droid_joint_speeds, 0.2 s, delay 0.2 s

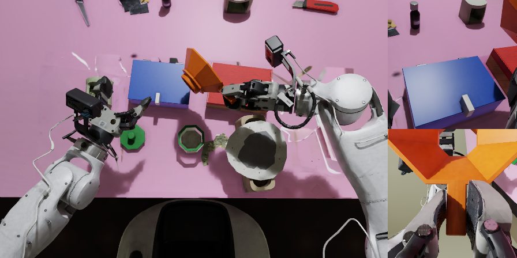R joints -58 -56 63 -85 27 16 64, 437 -63 210, 14 95 -26, -15 -24 -96, 17. L joints 89 -50 -58 -104 48 5 13, 451 158 178, 89 -44 -7, -42 -89 19, 101. Camera 229 3 925, 17 0 -98, 2 -100 0

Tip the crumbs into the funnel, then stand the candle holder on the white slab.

[0.08, 0.12, -0.15, -0.24, -0.34, 0.03, -0.08, 1.00, 0.15, -0.05, -0.14, -0.04, 0.10, 0.43, -0.24, 0.10]
